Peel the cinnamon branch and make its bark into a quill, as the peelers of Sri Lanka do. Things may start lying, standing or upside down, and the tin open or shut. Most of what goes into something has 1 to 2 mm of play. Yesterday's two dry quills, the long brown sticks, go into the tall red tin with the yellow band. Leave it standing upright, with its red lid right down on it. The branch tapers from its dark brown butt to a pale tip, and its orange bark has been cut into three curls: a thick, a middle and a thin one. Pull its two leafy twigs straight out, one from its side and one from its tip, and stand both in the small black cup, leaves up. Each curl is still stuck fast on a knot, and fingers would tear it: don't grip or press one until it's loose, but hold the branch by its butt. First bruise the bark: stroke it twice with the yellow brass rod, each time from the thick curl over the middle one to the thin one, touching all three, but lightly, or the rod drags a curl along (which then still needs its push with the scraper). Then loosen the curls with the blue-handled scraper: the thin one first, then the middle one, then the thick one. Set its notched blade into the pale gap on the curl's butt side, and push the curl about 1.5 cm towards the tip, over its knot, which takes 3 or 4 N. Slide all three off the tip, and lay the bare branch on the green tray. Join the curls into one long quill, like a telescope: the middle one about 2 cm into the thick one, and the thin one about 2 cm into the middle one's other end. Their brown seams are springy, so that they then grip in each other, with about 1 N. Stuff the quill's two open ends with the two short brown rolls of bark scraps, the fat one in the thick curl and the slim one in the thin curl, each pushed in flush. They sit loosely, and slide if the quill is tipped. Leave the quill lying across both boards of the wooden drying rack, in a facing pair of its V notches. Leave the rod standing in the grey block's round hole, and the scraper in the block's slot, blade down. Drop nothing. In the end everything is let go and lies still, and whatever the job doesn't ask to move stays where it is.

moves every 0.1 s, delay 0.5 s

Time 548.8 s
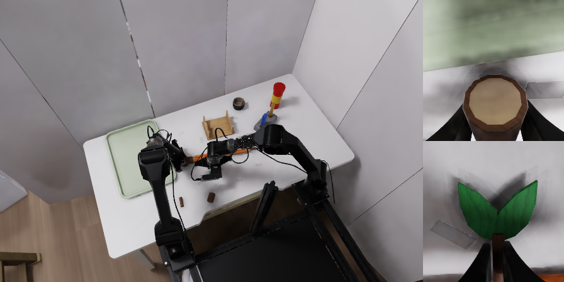C558 R498823413497598518401500484008 L467823420545589507482501598034

R502500472 L494499513501490501490
R502500470498499499500 L494499513501490501490
R502500470 L494499513502490501490
R502500471497498499500 L494499513502490502490
R502500471497498499500 L494499513502491502490
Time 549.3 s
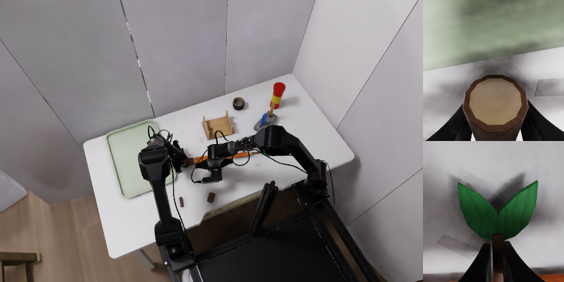C558 R498823410497598519401500486008 L468823418546589504487502599034

R502500472497498499500 L494499512502490501490
R502500474497498499500 L494499512502491501490
R501500475497498499500 L494499513501490502490
R501500476497498499500 L494499513501489501490
R500500479497498500500 L494499513502489501490
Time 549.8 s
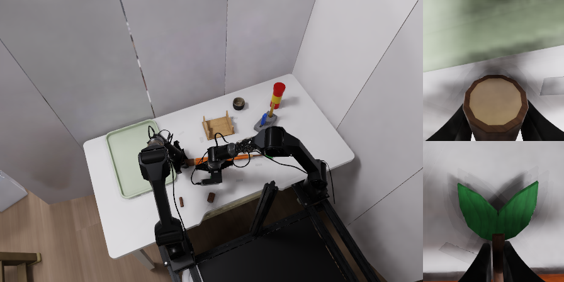C558 R499823408497598520401500487008 L468823417546589503490502599034

R500499487 L493499513503493502490
R500498493 L494499511503496502490
R500497495 L494499509503497502490
R499497495 L494499509503497502490
R499497495 L494499509503497502490
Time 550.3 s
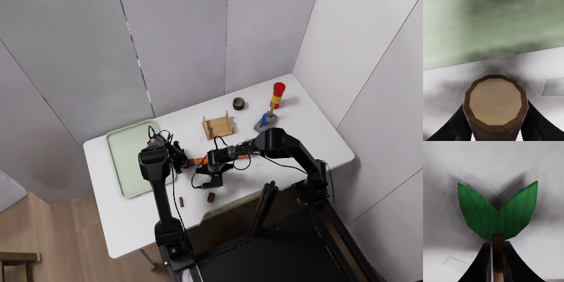C558 R499823403498598519401501486008 L468823417546589503486504599034

R499497496 L494499509503497502490
R499497496 L494499509503497502490
R499497495 L494499509503497502490
R499497495 L495499509503498502490
R499497496 L495499508503498502490
R498497496 L495499507503498502490
R498497495 L495499507502499502490
R498497496 L496499506502499502490
R498497496 L496499506
R498497495 L496500505
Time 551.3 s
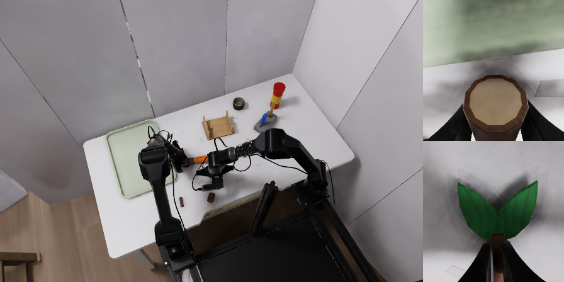C558 R500823402499598518401502485008 L468823418546589505482504598034

R498497495 L496499505
R498497496 L496499505
R498497496 L496500505
R498497496 L496500505
R498497496 L496499505
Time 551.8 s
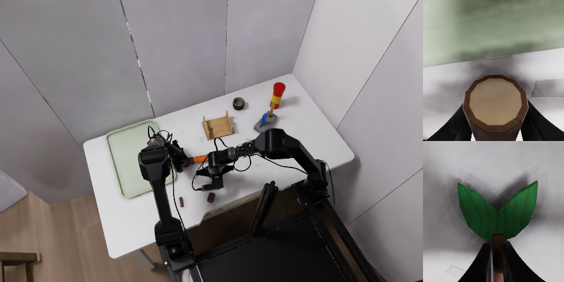C558 R500823402499598518401502485008 L468823419546589506482503598034

R498497496 L496499505
R499497496 L496500505
R499497497 L496499505
R499498498 L496499505
R499499498 L496500505
R500499498 L496500505
R500499498 L496499505
L496499505
L496500505
L496499505
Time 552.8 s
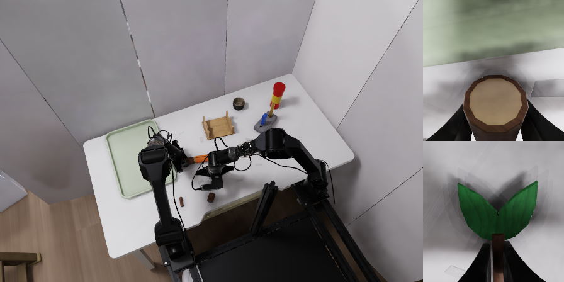C558 R499823401498599517401501486008 L468823419546589506482503598034

R500496498 L496499505
R500492498 L497500504
R501484501499502500500 L497500504
R501479503498504500500 L497499504
R502476511496509500500 L497499504
R501475517494513500500 L496500504
R500477526492518501500 L497500504
R500479531490521502500 L497499504
R500480532489522503492 L497499504
R501480533488522503492 L497500504
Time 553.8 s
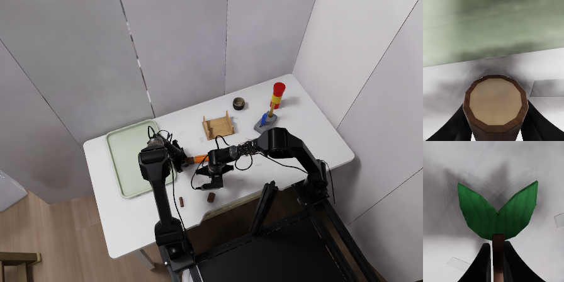C558 R499819400497599516401499487008 L468823419546589506482503598034

R500481532488521504493 L497500504
R500482533488521505493 L497499504
R500486534488521505493 L497499504
R500489535488521506493 L497500504
R500492537488521507493 L497500504
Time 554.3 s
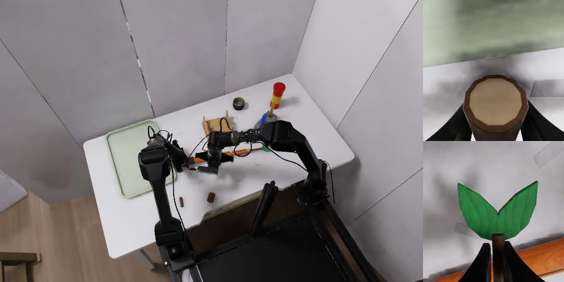C558 R499811409497600506401496511008 L468823419546589506482502598034

R500496538488522507493 L497499504
R501497539488522507493 L497499504
R502497540489522507493 L497500504
R503496541489521507493 L497500504
R504495543489522508493 L497499504
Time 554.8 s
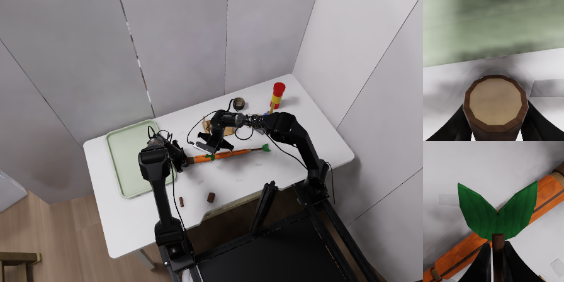C558 R498804422488599492409492541007 L468823419546589506482502598034

R506494544489521509493 L497499504
R507493544490521509493 L497500504
R505495532493515506493 L497500504
R506494531493514506493 L497499504
R508493535493515507493 L497499504
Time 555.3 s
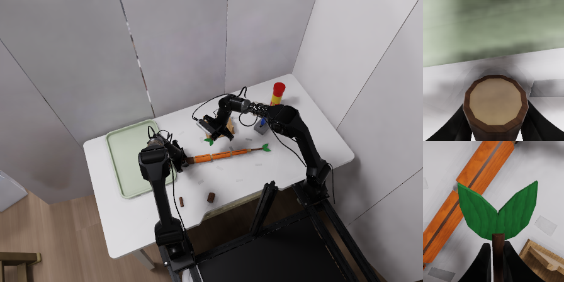C558 R499802438473595484427490567007 L468823419546589506482502598034

R507494529493513507493 L497500504
R511494534493515508493 L497499504
R512494537493515508493 L497499504
R510494534494514507493 L497500504
R513495536495514508493 L497500504
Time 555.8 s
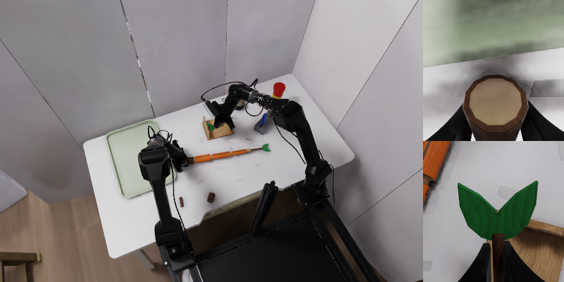C558 R501799454457589484449491585007 L468823419546589506482502598034

R515497537494515509493 L497499504
R514498535495513509493 L497499504
R516500538496514510493 L497500504
R518500541497514510493 L497500504
R518501540498513510493 L497499504
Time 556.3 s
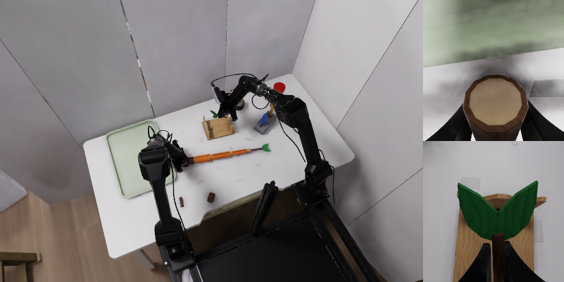C558 R505796466446583487466493594007 L468823419546589506482502598034

R521501541498513510493 L497499504
R522501541499514510493 L497500504
R522500539499513509493 L497499504
R516500529500510507493 L497499504
R514500524500508505493 L497499504
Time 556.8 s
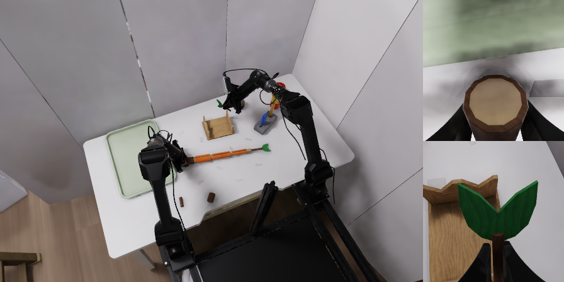C558 R512796481434574493487498599007 L468823419546589506482502598034

R513500521500507505493 L497500504
R513501520500506505493 L497500504
R513501520500506504493 L497499504
R512501518500505504493 L497499503
R510500515501504503493 L497500503
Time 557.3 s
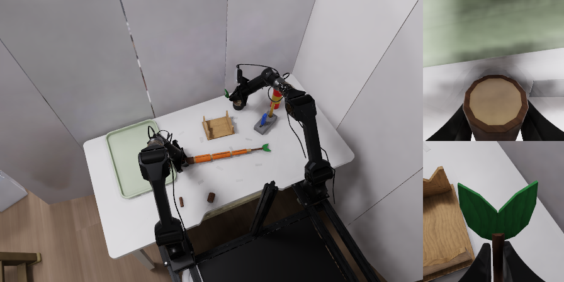C558 R519796493426567504504499600007 L468823419546589506482502598034

R508500513501503503493 L497500503
R508500512501503502493 L497500503
R508500512501503502493 L497499503
R509500512501504502493 L497500503
R507500510501503502493 L497500503
